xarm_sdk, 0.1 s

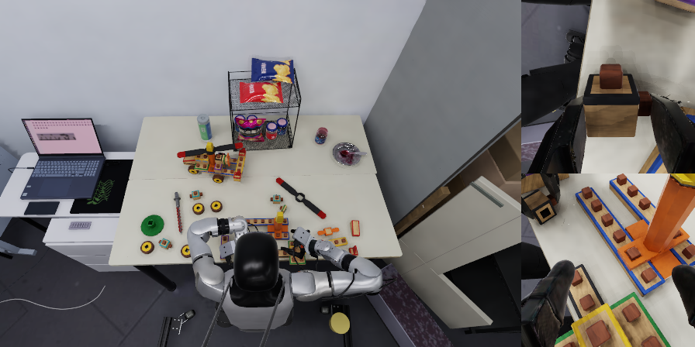R 205 -127 88, 40 72 -57, 87 -49 0, 70. L 177 54 18, 0 1 -100, 96 27 0, 42. Camera -157 8 1169, 53 -2 -85, -1 -100 2
right.set_servo_cartesian([204.5, -126.8, 87.9, 179.8, -55.1, 60.8])
right.set_gripper_position(709)
left.set_servo_cartesian([176.5, 54.5, 18.2, 180.0, -0.4, 105.7])
left.set_gripper_position(429)

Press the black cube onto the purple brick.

right.set_servo_cartesian([204.3, -126.5, 88.0, 179.8, -55.1, 60.8])
right.set_gripper_position(713)
left.set_servo_cartesian([176.5, 55.1, 26.2, 180.0, -0.4, 105.7])
left.set_gripper_position(0)
